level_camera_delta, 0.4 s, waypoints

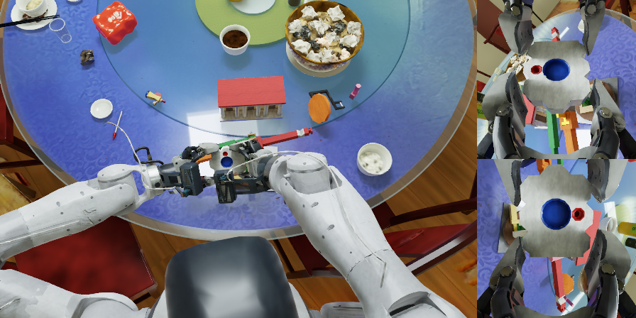R -4 845 324, -54 71 46, -15 -62 77, 71. L -51 853 320, 94 14 32, 17 62 -77, 75. Camera 1139, -1 93 36, 100 1 0

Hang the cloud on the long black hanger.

R500500500500500500459 L500500500500500500454
